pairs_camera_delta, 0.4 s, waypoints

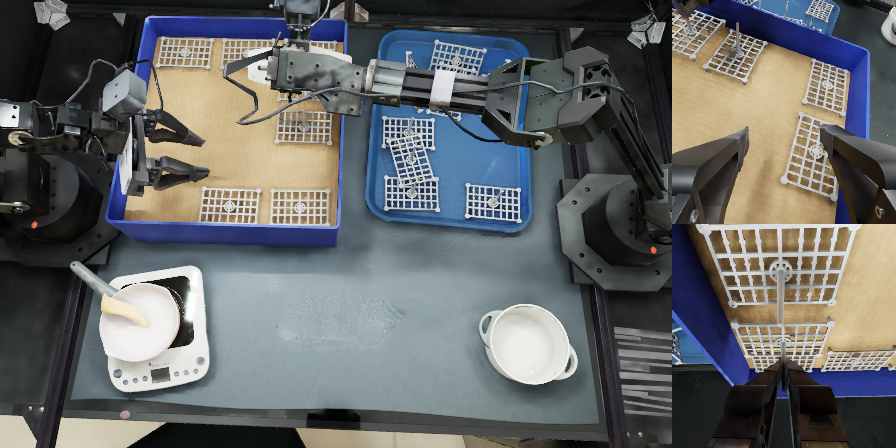R -52 -249 820, 3 -28 96, -100 -5 1, 2. L -204 -101 734, 82 10 56, 23 84 -49, 53. Camera 813, 0 -32 -95

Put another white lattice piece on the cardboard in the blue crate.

R: position x=+1 y=+4 z=+11 rotation rx=-0.2 ry=+0.4 rz=-0.2 grip=-2 | L: position x=+0 y=+0 z=+0 rotation rx=+0.0 ry=+0.1 rz=+0.0
